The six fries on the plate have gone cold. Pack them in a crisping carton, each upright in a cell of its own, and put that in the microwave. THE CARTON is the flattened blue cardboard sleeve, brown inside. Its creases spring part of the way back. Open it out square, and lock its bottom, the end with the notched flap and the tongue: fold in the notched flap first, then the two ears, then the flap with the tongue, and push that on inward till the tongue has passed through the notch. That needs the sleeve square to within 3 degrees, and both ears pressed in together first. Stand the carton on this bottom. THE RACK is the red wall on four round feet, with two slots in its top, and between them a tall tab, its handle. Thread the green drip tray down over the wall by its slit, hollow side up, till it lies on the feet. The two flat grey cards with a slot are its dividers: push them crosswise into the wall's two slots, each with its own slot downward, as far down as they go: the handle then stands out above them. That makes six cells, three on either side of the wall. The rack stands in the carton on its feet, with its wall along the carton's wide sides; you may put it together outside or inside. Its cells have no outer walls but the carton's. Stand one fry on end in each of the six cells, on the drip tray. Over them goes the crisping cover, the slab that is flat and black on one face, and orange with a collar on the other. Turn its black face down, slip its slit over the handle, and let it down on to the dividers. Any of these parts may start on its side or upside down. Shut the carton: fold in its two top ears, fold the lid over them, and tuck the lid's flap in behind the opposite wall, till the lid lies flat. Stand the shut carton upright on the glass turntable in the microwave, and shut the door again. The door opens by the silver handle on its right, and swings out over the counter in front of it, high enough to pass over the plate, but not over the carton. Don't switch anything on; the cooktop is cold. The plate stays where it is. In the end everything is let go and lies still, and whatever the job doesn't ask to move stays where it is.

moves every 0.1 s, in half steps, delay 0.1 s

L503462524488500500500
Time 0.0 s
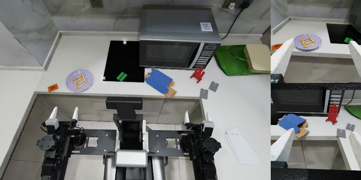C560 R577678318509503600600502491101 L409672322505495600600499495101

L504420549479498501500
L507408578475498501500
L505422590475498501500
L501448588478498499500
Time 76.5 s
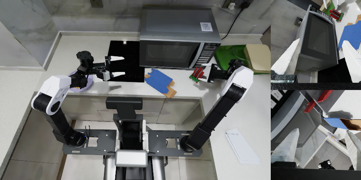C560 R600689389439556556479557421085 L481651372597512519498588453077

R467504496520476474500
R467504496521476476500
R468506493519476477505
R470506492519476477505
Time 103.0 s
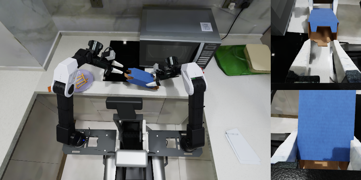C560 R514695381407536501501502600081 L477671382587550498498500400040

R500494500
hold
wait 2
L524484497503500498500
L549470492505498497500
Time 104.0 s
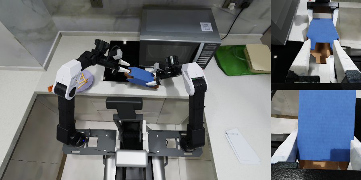C560 R514693382406534502501499600081 L487667381588548501500503400040

L503536501
L498540501
L502540499
L506538499
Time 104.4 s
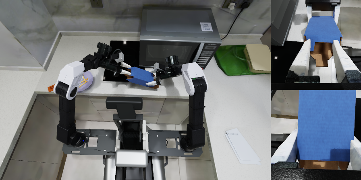C560 R514693381406534502501499600081 L489673381588547501499504400040

L514536501
L522534501
L525532499
L530528499
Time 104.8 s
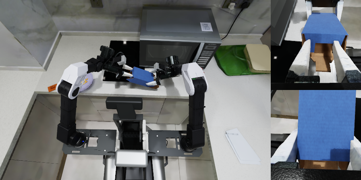C560 R514693382406534502502499600081 L492679381588547501500504400040

L518520499
L508512498
L483498499
L464486498
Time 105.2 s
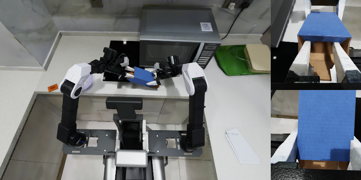C560 R514693382406534502502499600081 L495682381588548501499503400040

L452482501
L455478503
L464482503
L480490502
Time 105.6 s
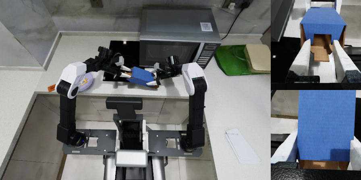C560 R514693382406534502502499600081 L488680381588548500499502400040

L485490502
L484490500
L480488502
L480488502
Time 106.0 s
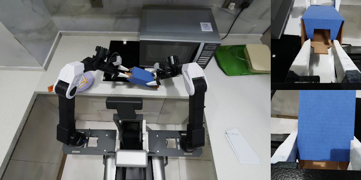C560 R514693382406534502502499600081 L485679381587549500499502400040

L482488501
L483488503
L486488504
L490492503502498499540
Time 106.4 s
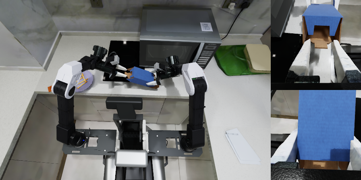C560 R514693382406534502502499600081 L482678381587549500499502400040

L496494500502500499540
L497494499502500499540
L497496502500500500524
L497496502500500500511
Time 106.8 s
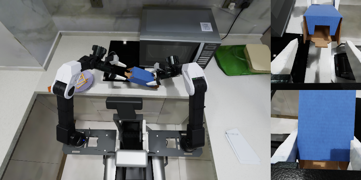C560 R514693382406534502502499600081 L481677381587548501499502400091

L497498502
hold
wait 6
L510512501
L522526501
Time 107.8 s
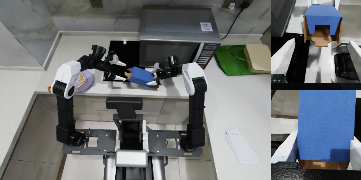C560 R514693382406534502502499600081 L481677381588548501500502400097

L531530498
L539532495
L528520497498500501484
L514510496500500500483
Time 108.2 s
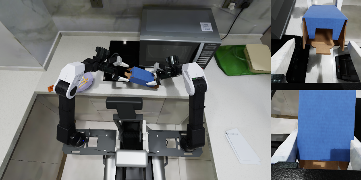C560 R514693382406534502502499600081 L485680382588548501500503400097

L506504499500500500474
L504504500500500500482
L504502500500500500474
L506502499500500500481
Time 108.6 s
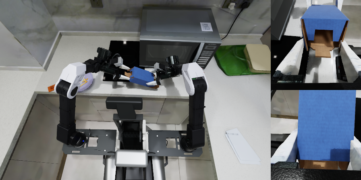C560 R514693382406534502502499600081 L487681381588548501500503400065

L505502497498500501490
L503502498
L513506499
L521512499
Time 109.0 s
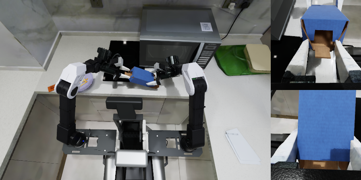C560 R514693382406534502502499600081 L487682381588548502500503400047

L524516497
L525516499
L517512497
L509508495
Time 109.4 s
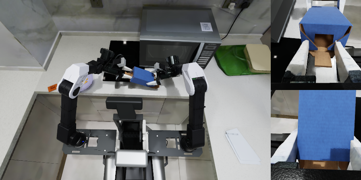C560 R514694382406535502502499600081 L491683382588548502500503400046

L488496496
L470484497
L457476498
L451466504
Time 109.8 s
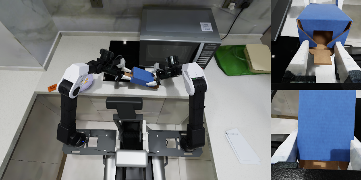C560 R514693381406534501501500600081 L488684381587549500499501400046

L452462505
L452464505
L470478504
L486488504
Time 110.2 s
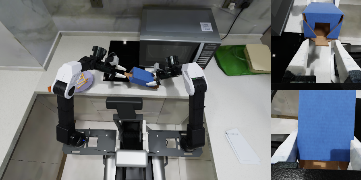C560 R514693381406534501501500600081 L480678381587549500500502400046

L497494502
L498496501
L498496501
L497496499
L497496499
hold
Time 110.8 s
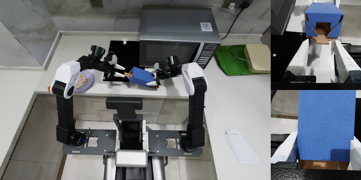C560 R514693381406534501501500600081 L479678381588548501500502400046

hold
hold
L487516501500500500464
L476530503500500500464
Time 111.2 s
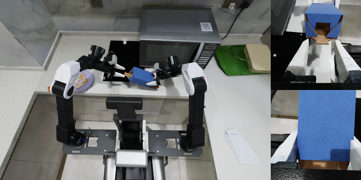C560 R514693381406534501501500600081 L479677381588548501500503400039

L490542503498498501469
L509544504500500500486
L527536498
L537524496
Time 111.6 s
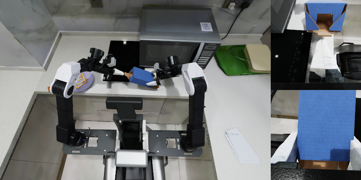C560 R514693381406534501501500600081 L478683382588547502500504400000

L540500497
L536486497
L534484498
L534486498
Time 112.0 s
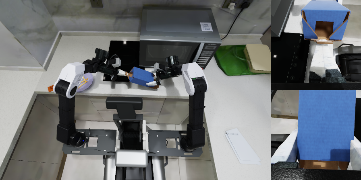C560 R514693381406534502501500600081 L484683381588548501500503400000

L536494497
L539496495
L536504495
L533510497
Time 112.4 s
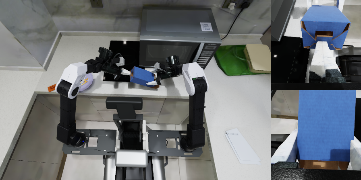C560 R514693382406534502502499600081 L489681382588548502500503400000

L530514499
L528518497
L523514496
R495496496 L519510493
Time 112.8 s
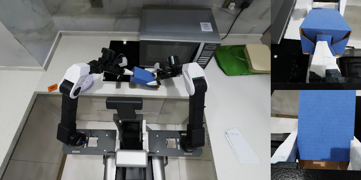C560 R515694382406535503503500600081 L492683382588548503501504400000

R494494494 L516508492
R495494496 L515508491
R495494496 L495496491498504501514
R495494496 L472482491498502501508
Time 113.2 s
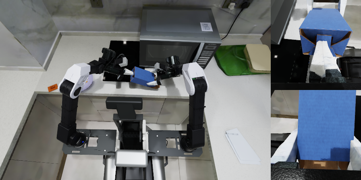C560 R515694382406535502503500600081 L493683382588548503501504400002

R498496501 L454470493497500499509
R507500508 L444468501498498501505
R512504509 L439464506500498500510
R509506507 L439462506502496499507
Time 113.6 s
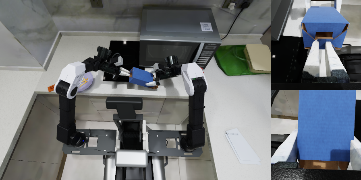C560 R513693381406533500500499600081 L487680380587549499498502400013

R508504505 L461474505
R504504502 L483486503
R503504501 L496496500
L497498502
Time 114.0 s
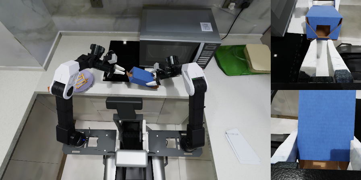C560 R513693381406534501501499600081 L479675381588548501500503400019

L497498502
L497498502
hold
L489516502500500500490
L482532501500500500490
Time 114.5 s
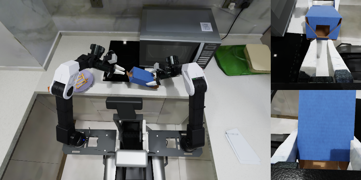C560 R514693381406534501501499600081 L479675381588548501500503400017

L483544503498500501486
L490546503498500501491
L508544502
L523538500
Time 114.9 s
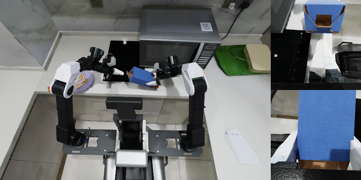C560 R514693381406534501501499600081 L477681381588548501499504400000

L534516498
L537502496
L534486498
L532480499
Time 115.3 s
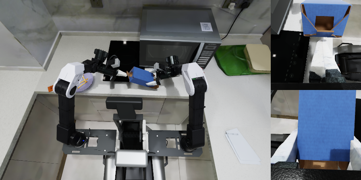C560 R514693381406534501501499600081 L483684381588548501499503400000

L531486500
L532494499
L535498496
L535502496
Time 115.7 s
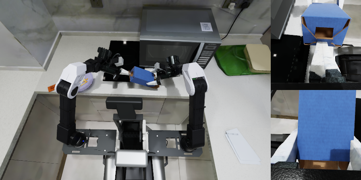C560 R514693382406534502502499600081 L488682382587549502501503400000

L530508496
L528512497
L527514498
R497498499 L528516497
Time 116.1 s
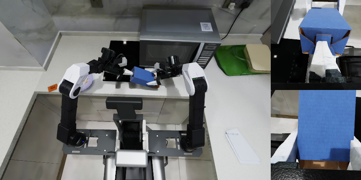C560 R515694382406535503503499600081 L492682382587549502501503400000

R496496498 L525512495
R492494495 L518508491
R492492495 L514506492
R492492495 L514506492
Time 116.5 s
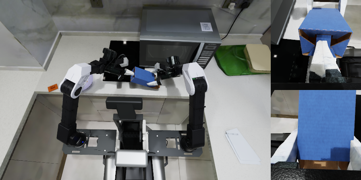C560 R515694382406535503503500600081 L494683382587549502501503400000

R495492499 L490494492499502498514
R503496505 L463480496498500501508
R506498506 L442470500498498501509
R508500505 L438460505500498500505
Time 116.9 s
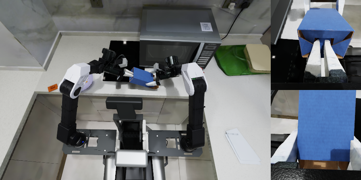C560 R513693381406534501501500600081 L492683381587549500499502400009

R507504503 L438458505502498499510
R504506502 L439460504502498499507
R504506502 L461474505
R504504502 L484486505
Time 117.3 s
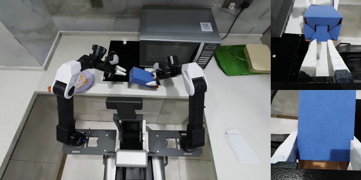C560 R513693381406534501501499600081 L481677380587549499498502400019

R503504501 L498496501
hold
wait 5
R497494499508494490490 L475478501500498500500
R493488497518490483490 L452460498500496500500
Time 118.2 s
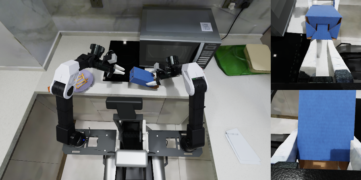C560 R514693381406535501501498600081 L478675381587548500499502400020

R491482501515490486490 L451458504500494500500
R486480497519488484490 L478476502498482501490
R486482497524486478490 L498496501497472502490
R484478493526482477490 L511508491497472502485
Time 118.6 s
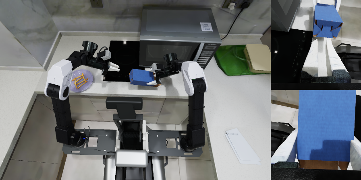C560 R514693381412548500493487599081 L472669382587549508509501400013

R484478496526482477490 L519512489497472502490
R484480496526484477490 L514512489498484501500
R483482494528484476490 L507506489
R484482493528482476490 L501504497
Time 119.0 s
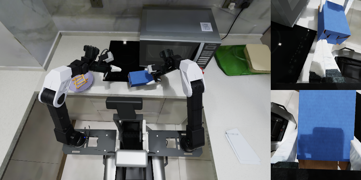C560 R512691381422563501478472594081 L474670381584550520524500403000

R483482494527482479490
R483484494526482477490
R484486493526482477490
R481484492526482477490
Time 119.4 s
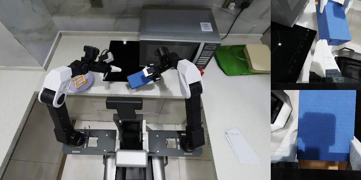C560 R510690380434575505462461584081 L474670380584550520524499403000

R484486493528484476490
R481486492529482478490
R481486492527482479490
R481488492526482477490
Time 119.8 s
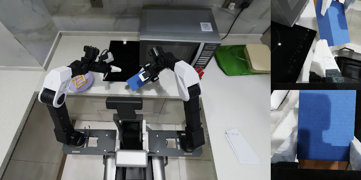C560 R509689380446584512447456573081 L474670380584550520524499403000

R481488492526482477490
R481488492526482477490
R481490492526482477490
R481492492528482476490
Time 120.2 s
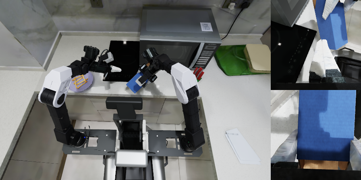C560 R507688380462589524430455556081 L474670380584550520524499403000

R483494491526482477490
R484496489526482477490
R483496491526482477490
R482498490524482478490
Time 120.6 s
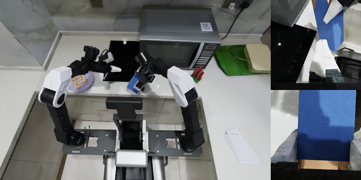C560 R506688380473589536418459541081 L474670380584550520524499403000

R482498490526482477490
R484500489525482476490
R484500489525482476490
R485502490526482477490
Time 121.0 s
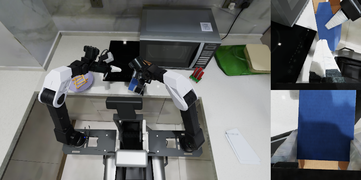C560 R504688379484586549408469524081 L474670380584550520524499403000

R484504489524482478490
R484506489523484477490
R484506489525484476490
R484510489525482476490
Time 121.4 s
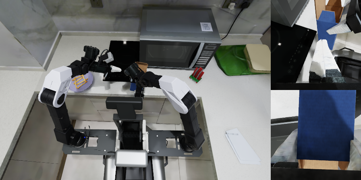C560 R502689379493577563402483510081 L474670380584550520524499403000

R485514490523482477490
R489520490515488486490
R492524491506494494490
R497524495502496496490
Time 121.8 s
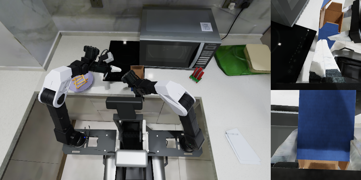C560 R500692378496567574400497498081 L474670380584550520524499403000

R496520498502498496490
R498520497
R495514496
R498514497
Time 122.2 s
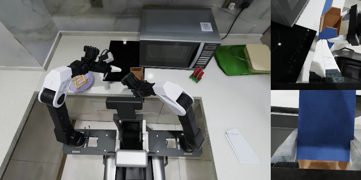C560 R500695378497566575400499497081 L474670380584550520524499403000

R498514497
R498514497
R498510497
R498504497
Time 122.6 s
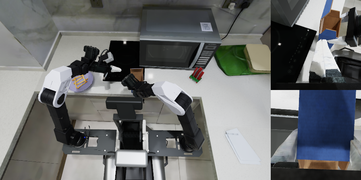C560 R500697378497566575400499497081 L474670380584550520524499403000

R498502497
R496500498
hold
hold
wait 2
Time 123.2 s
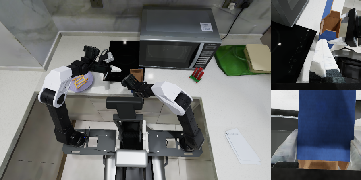C560 R499698378497566575400499497081 L474670380584550520524499403000

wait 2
L526512501
L552526501
L568534497
L569542498
L563530500
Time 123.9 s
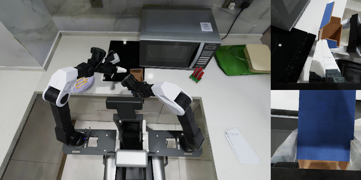C560 R499698378497566575400499496081 L482673381584549522525500403000

L557518498
L550510505
L546506510
L527508521
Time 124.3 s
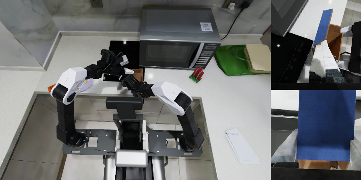C560 R499698378497566575400499496081 L493677381584550521524499403000

L510508529
L502506534
L496506537
L497504525
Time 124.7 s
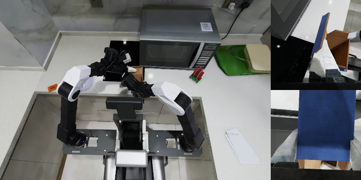C560 R499698378497566575400499496081 L497679387584550520524499403000

L498502513
L488494491
L478486476
L460478472
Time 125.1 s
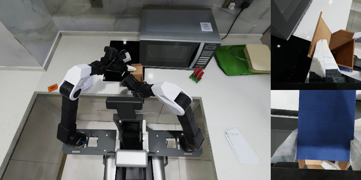C560 R499698378497566575400499496081 L496679388584550520524499403000

L447468478
L442472488
L448480494
L457484498
